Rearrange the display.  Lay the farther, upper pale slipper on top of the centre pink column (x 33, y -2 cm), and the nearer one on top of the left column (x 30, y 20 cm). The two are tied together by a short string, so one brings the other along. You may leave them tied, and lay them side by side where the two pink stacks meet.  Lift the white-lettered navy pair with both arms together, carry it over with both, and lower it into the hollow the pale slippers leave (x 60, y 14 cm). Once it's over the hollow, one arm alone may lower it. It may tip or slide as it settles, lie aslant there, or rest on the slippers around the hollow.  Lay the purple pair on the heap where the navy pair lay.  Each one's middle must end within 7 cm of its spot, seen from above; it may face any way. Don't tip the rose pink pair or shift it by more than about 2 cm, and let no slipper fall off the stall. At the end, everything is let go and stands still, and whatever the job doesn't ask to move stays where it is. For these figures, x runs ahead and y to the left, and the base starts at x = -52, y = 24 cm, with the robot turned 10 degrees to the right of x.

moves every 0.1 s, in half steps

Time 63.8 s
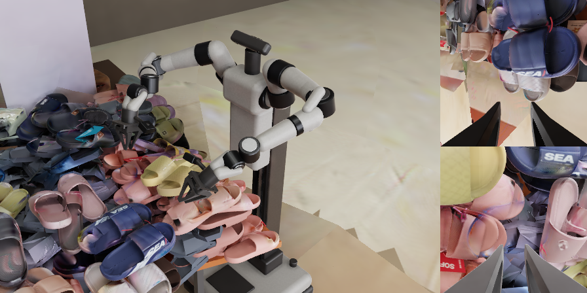C535 R421753610491595470435471430020e436721711 L471754540429569489552563559029e579697590

R535488628515520479500e521428595 L516490506506492500500
R539502626516518482500e530424597 L509500505
R539514626513514488500 L506504502
R543528622512510489500 L505504504
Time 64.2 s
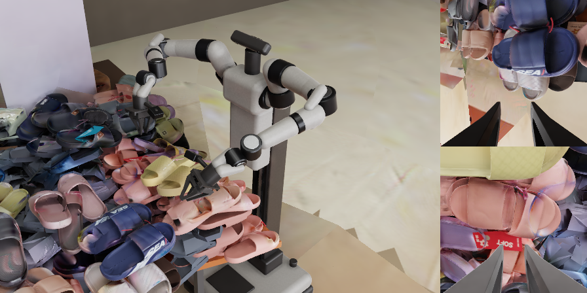C535 R431754634501598479426487434020e442709730 L472753540429569489550562560029e580697591

R544540620512512489500 L505502504
R547546623515512489500e589404587 L505502504
R545542610511508494500 L504500501
R540532598505508497500 L504500501
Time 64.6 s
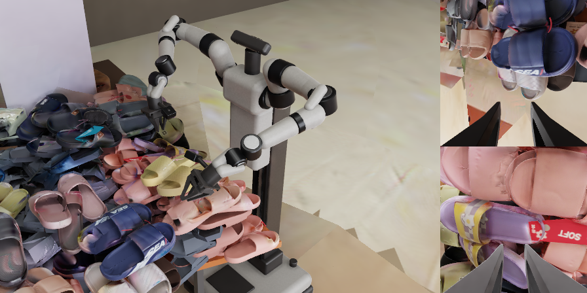C535 R443766657510599488422500437020e457696745 L472754540429569489550561561029e580696591

R533532576500506506500
R546548569
R535542551
R523532538498500506500
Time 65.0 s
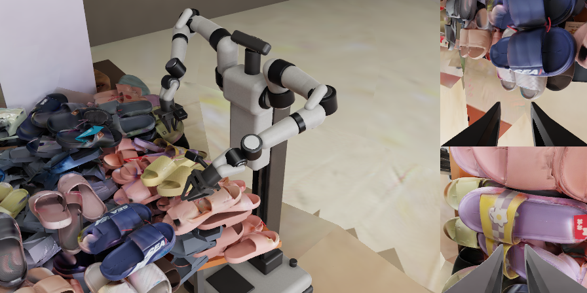C535 R453777671511599489421502439020e471692753 L472754541429570489550561561029e580696591

R512522526
R510516519
R501504508
hold
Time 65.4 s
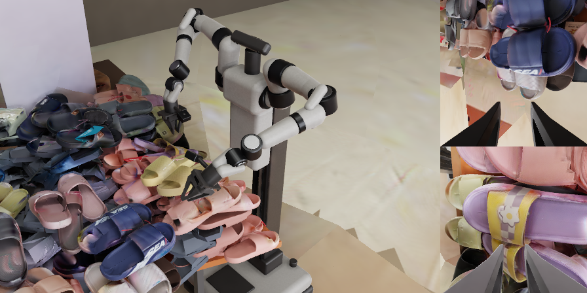C535 R455780674510599489420501439020e475692755 L472754541429570489550561561029e580696591

R496496499
R496496499
R496496499
R497496500
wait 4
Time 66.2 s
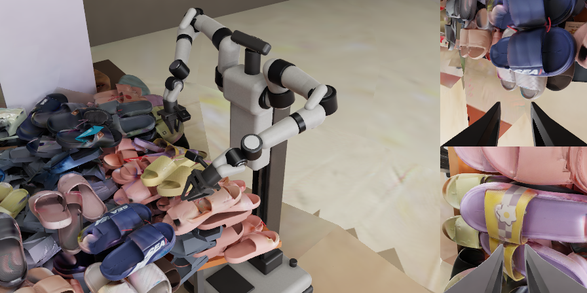C535 R455780674509599488421500439020e475692755 L472754541429570489550561561029e580696591

R500504500499500502540
R502510501497500503540
R503524505498502506540
R503534508496504507536
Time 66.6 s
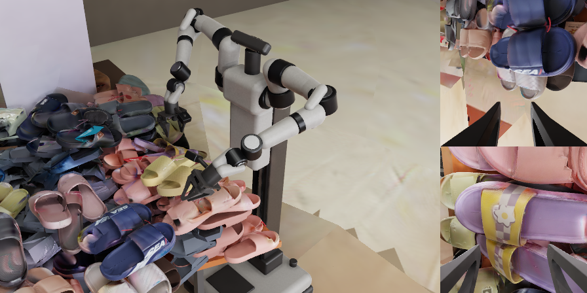C535 R454783674505599486420495440072e475693756 L472754541429570489550561561029e580696591

R504542511495504509524
R504548511495506512510
R508550512497506510500
R505548512497504510500
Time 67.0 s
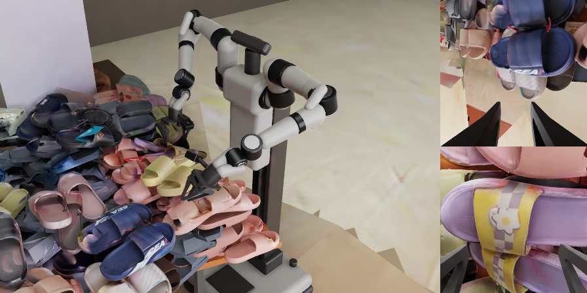C535 R455792676496598481419486443089e474694755 L472754541429570489550561561029e580696591

R503544508496502507500
R501542508498504506500e477498478
R500534503e474498475
R497524495496498505500
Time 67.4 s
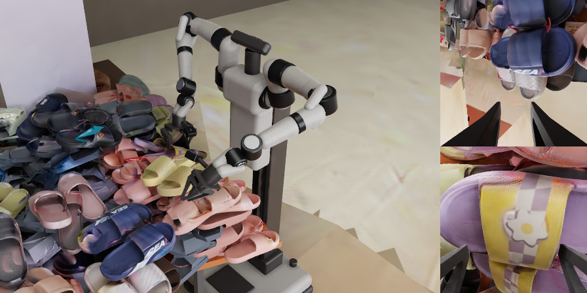C535 R456801678493598480419482445089e469695752 L472754541429570489550561561029e580696591

R490516487493496505500
R500526503499500502500
R502518501
R506512502
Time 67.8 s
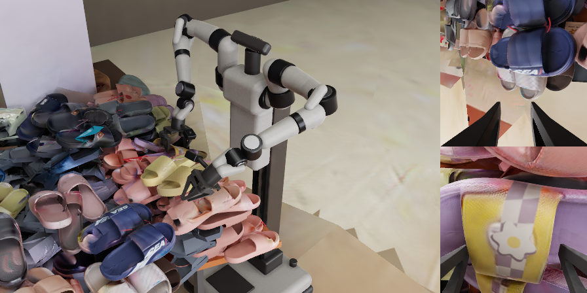C535 R455804676490597476420478444089e466697749 L472754541429570489550561561029e580696591

R502506504
R500504503
R500502503
R500502506
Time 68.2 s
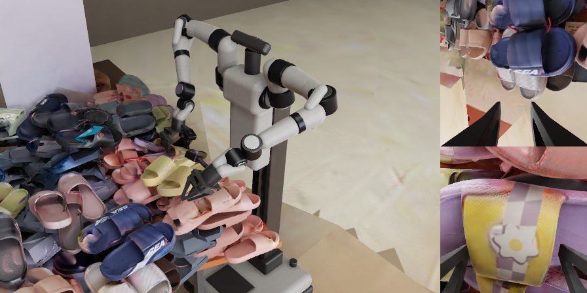C535 R455804676490597476420478444089e465697749 L472754541429570489550561561029e580696591

R500502506
R499502504
R499502504
hold
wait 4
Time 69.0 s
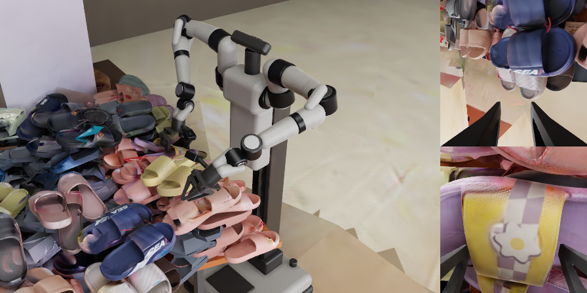C535 R455805677490597477420479444089e465697749 L472754541429570489550561561029e580696591

R500498500500500500460
R500496500500500500460
R500496500500500500460
R500496500500500500460
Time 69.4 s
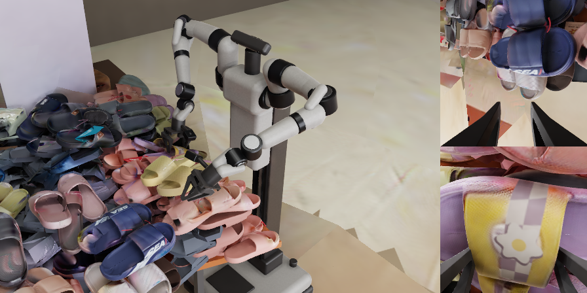C535 R455805677490597477420479445073e465697749 L472754541429570489550561561029e580696591

R500498500500500500460
R501498498500500500460
hold
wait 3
R500492500 L500498500500500500540
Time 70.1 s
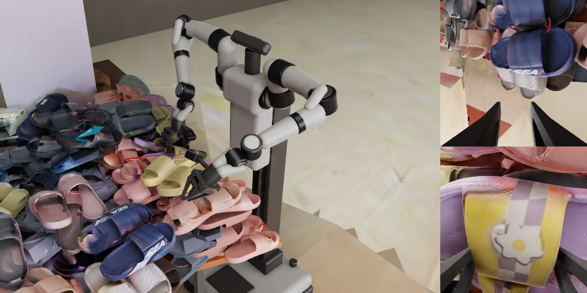C535 R455805677490597477419479445073e465697749 L472754541429570489550561561036e580696591

R500486500 L500498500500500500540
R500474497 L500498500500500500540
R501464496500500497490 L500498500500500500528
R497452497501498498490 L500498500500500500516
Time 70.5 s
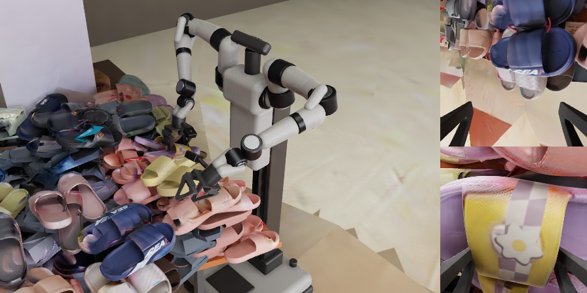C535 R456801677493597479419482444073e469695751 L472754541429570489550561561086e580696591

R495444496501498498490 L500498500500500500506
R489434491501500498490 L498498499
R485428487504500498490 L500498500
R477420480505500497490 L500498500
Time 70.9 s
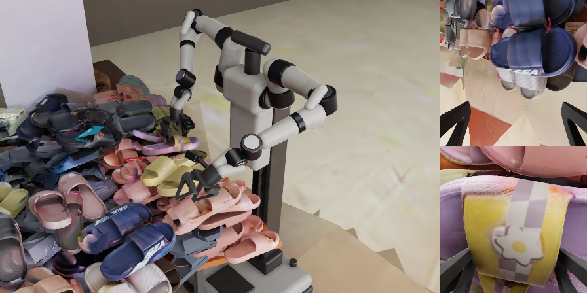C535 R456790676497598483418488443073e476693755 L472754541429570489550561561089e580696591

R477416475507500495490
R468412464507498501490
R467416456507496504490
R468418446507496501490e475460452
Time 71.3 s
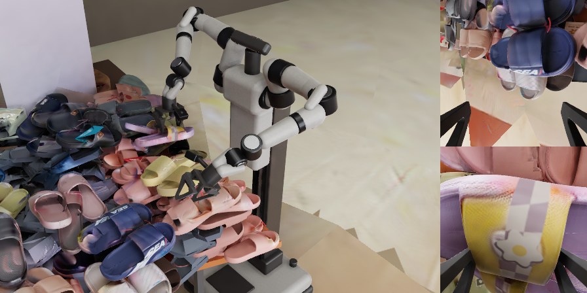C535 R450773669499599487418492443073e474689751 L472754541429570489550561561089e580696591

R465420443509498502490e476456442
R455414432506494508490
R459422428506492508490
R449444427509494505490
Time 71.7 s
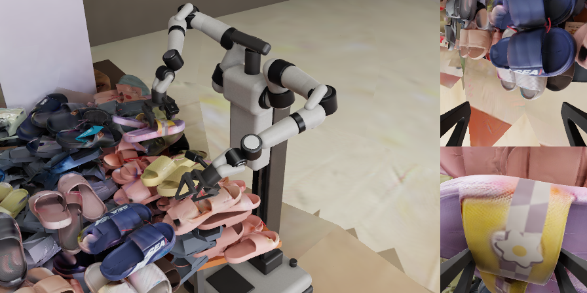C535 R441759657497600493420493441073e467683739 L472754541429570489550561561089e580696591

R445458423509494505490
R435474416510494506490
R428488412513492509490
R425492406513490509490
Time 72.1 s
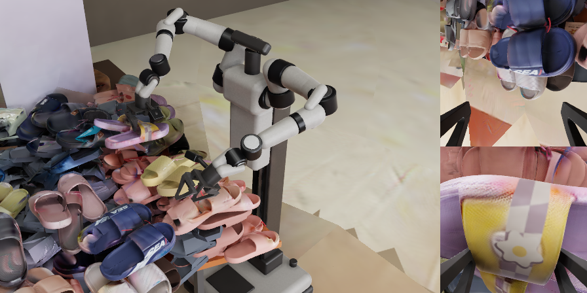C535 R427755641493600501422495438073e458682720 L472754541429570489550561561089e580696591

R429492405512490508490
R429490402509490508490
R429490405510490506490
R438500415510490506490
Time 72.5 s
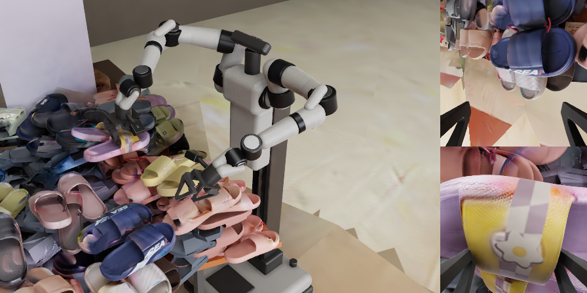C535 R411754623488599508425496434073e452686699 L472754541429570489550561561089e580696591

R446508425509490505490
R466522444507492504490
R473532458505496504490
R484542473
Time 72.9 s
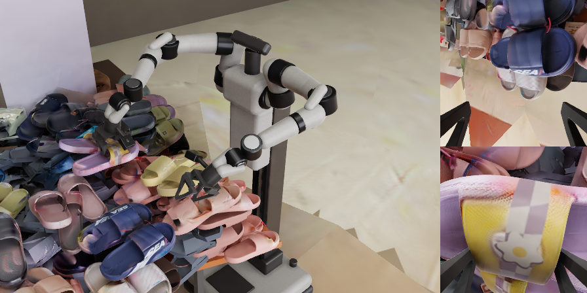C535 R404760613485598513427498432073e451693686 L472754541429570489550561561089e580696591

R484544481
R485546484
R480546483
R486540483
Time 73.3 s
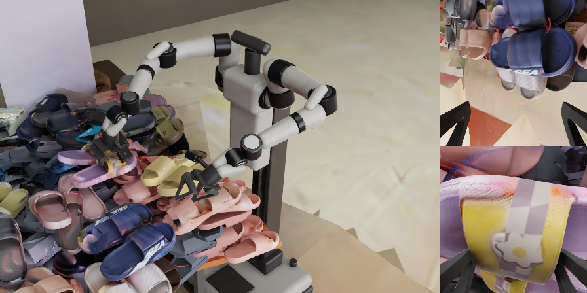C535 R402771611486598513427499432073e449699682 L472754541429570489550561561089e580696591

R489534485
R489520488
R488512490
R487502491
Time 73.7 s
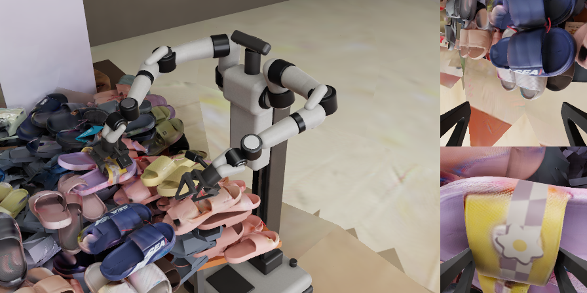C535 R401775610487598514426500432072e449702680 L472754541429570489550561561089e580696591

R487498494
R488496495
R488496495
R488496495
R488496495
R488496495
R488496495
R488496495
R488496495497496503518
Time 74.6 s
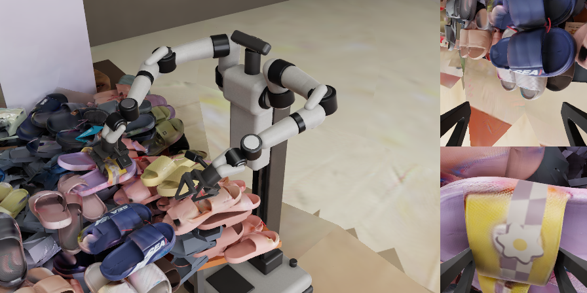C535 R401775609487598513427500432073e449702679 L472754541429570489550561561089e580696591

R490496497497496503518
R489496498499498504516
R496498502
R496498502
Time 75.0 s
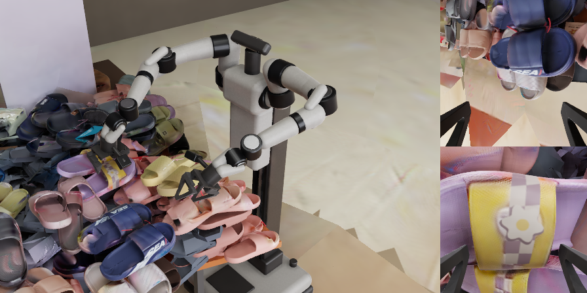C535 R400775609485598512427498431089e449702679 L472754541429570489550561561089e580696591

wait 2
R503492500
R501484498
R503470497
R507454495
R510434501
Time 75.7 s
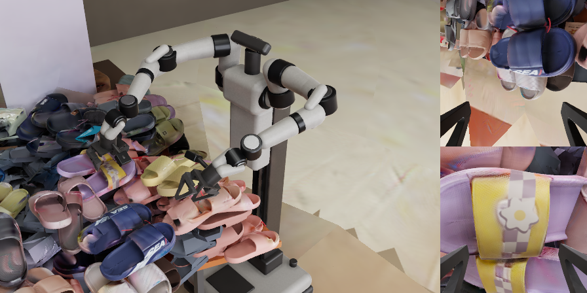C535 R400770608484598513428497431089e449699680 L472754541429570489550561561089e580696591

R515424507
R517410520
R519404530
R515410534
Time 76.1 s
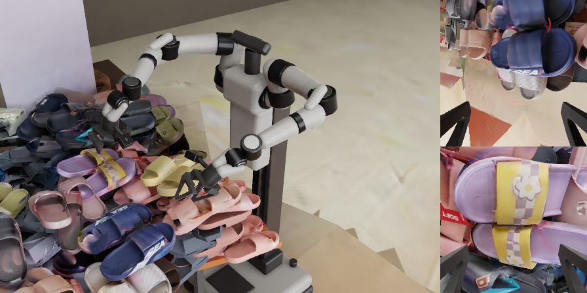C535 R403753612484598512428496431089e452691685 L472754541429570489550561561089e580696591

R517418533
R513442525e526456522
R511462518e525466511
R503478508
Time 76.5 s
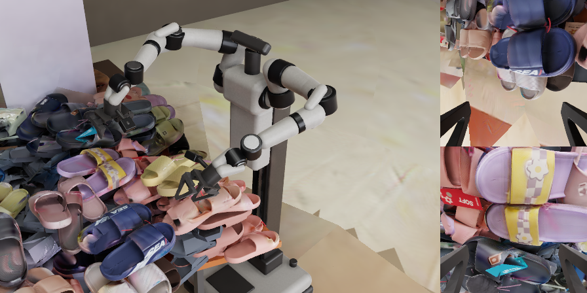C535 R406743617485598512428497431089e456684690 L472754541429570489550561561089e580696591

R503490500
hold
hold
hold
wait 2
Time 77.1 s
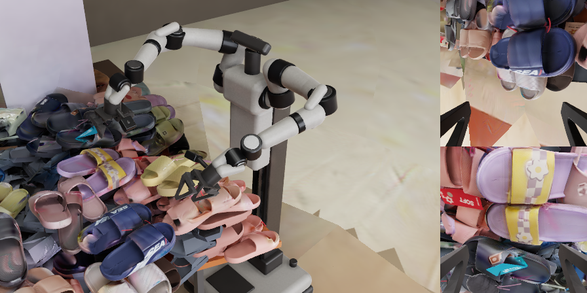C535 R406743617485598512428497431089e456683690 L472754541429570489550561561089e580696591

hold
hold
hold
hold
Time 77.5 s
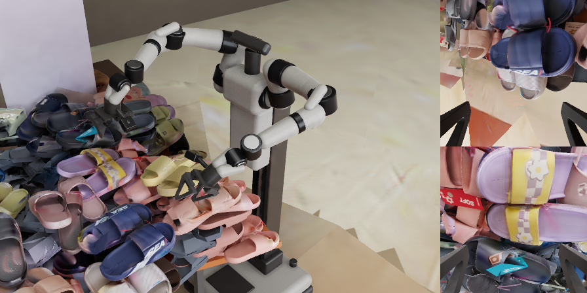C535 R406743617485598512428497431089e456683690 L472754541429570489550561561089e580696591

hold
hold
hold
hold
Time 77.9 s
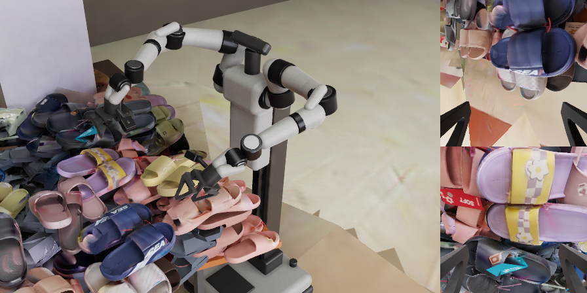C535 R406743617485598512428497431089e456683690 L472754541429570489550561561089e580696591

done
